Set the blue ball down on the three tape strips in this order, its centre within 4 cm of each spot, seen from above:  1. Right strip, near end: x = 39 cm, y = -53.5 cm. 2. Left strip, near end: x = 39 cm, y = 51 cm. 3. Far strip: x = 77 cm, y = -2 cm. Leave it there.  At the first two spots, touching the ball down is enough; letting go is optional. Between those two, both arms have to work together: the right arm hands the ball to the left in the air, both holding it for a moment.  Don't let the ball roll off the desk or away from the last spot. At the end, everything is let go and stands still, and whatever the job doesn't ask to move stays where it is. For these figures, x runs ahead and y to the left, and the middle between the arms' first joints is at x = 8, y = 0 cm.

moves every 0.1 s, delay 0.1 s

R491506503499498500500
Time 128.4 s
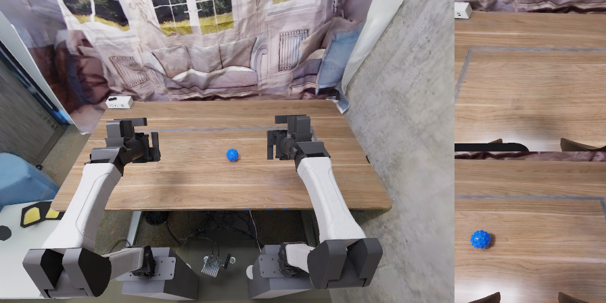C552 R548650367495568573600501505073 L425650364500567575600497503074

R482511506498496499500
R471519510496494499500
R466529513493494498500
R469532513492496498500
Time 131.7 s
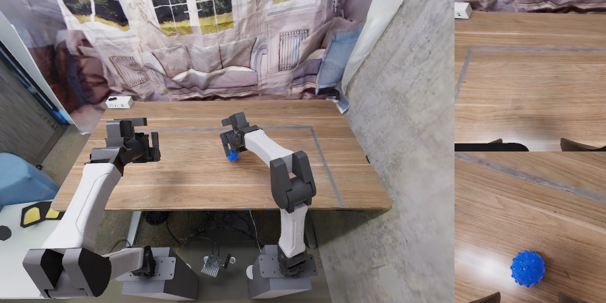C552 R508682395479580556593499535073 L425650364500567575600497503074

R496515497496498499500
R496515496496499499500
R496515497496499499500
R496515497496499499500
R496515497496499499500
R496515497496499499500
R496515497496499499500
R497513496497499499500
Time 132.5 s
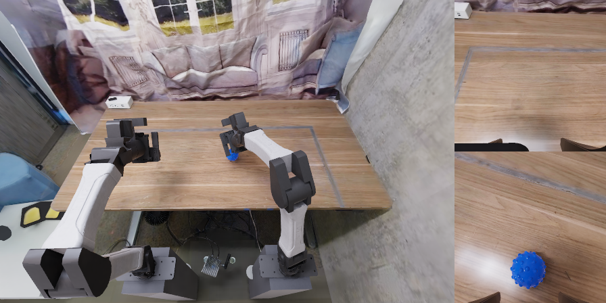C552 R507684395479581555593499536073 L425650364500567575600497503074

R497508497
R499503498
R500503498
R500503498
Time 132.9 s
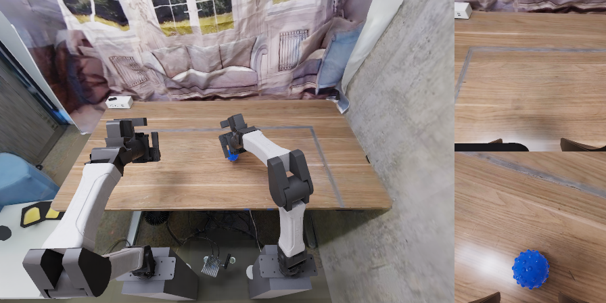C552 R506685394479582554593499536073 L425650364500567575600497503074

R500502498
R500502498
R500502498
R500503498
R500502498
R498512504
R497521510
R496528514
R496527513
R496519513
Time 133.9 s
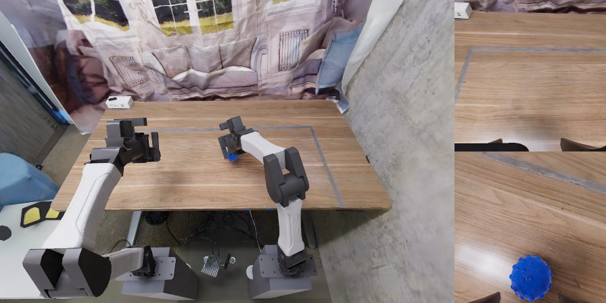C552 R505695397480583552593499537073 L425650364500567575600497503074

R497512512
R497508511
R498507510
R498507509
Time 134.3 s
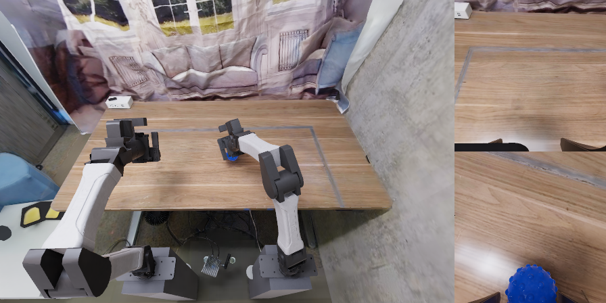C552 R504698400480583553593500537073 L425650364500567575600497503074

R498507508
R499507508
R499507508
R499505506
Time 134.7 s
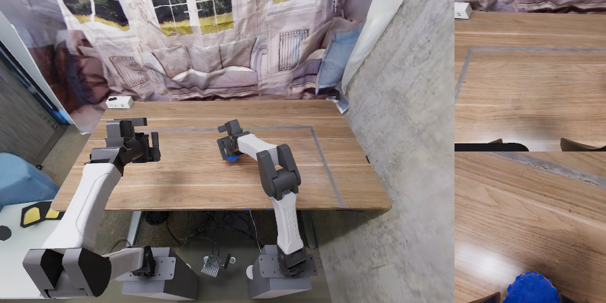C552 R503700401480583553593500537073 L425650364500567575600497503074

R500502505
R500500504
R500500504
R501500504
R501500503
R501500503
R501500503
R501500503
R501500503
R501501503
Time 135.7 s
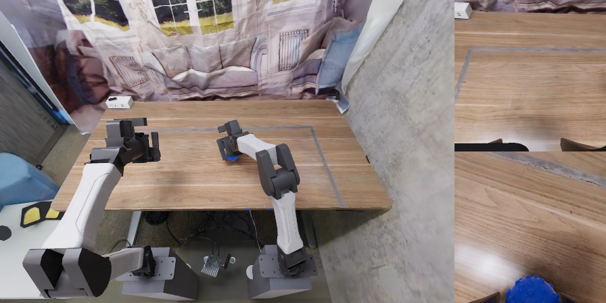C552 R503701402479582553593500537073 L425650364500567575600497503074

R501501502
R501501502
hold
hold
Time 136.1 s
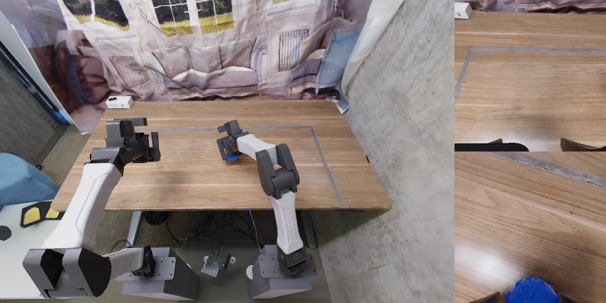C552 R503701402479582553593500537073 L425650364500567575600497503074

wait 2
R501500501500500500460
R501500500500500500460
R500500500500500500460
R500500500500500500460
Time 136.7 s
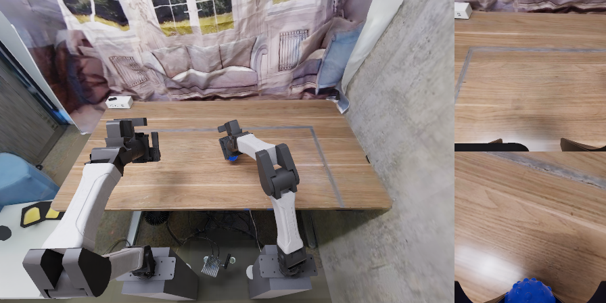C552 R503701403479582553593500537047 L425650364500567575600497503074

R501500500500500500460
R501500500500500500460
R500500500500500500460
R501488499
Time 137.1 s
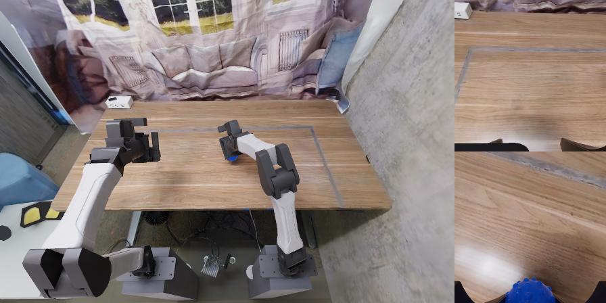C552 R503701403479582553593500537047 L425650364500567575600497503074

R502475499
R513457496502502500490
R521441496505504501490
R532437494508507502490
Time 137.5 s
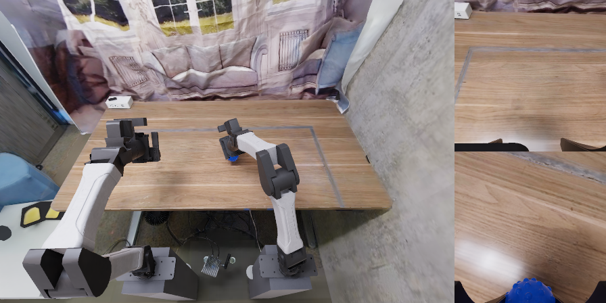C552 R506696399481585549593500536047 L425650364500567575600497503074

R540436497512509503490
R544447492511510502490
R547466485508510500490
R547479481506510499490
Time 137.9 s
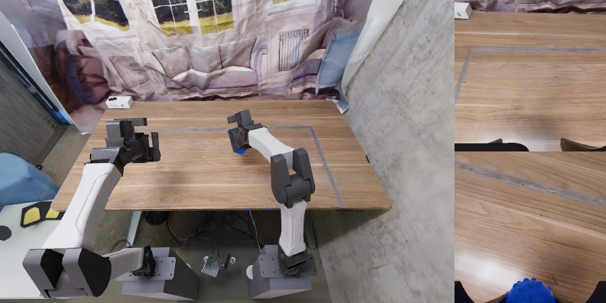C552 R516682399482579559596500529047 L425650364500567575600497503074

R549482480505510498490
R550481481506510498490
R551479483508510498490
R550479482508510498490
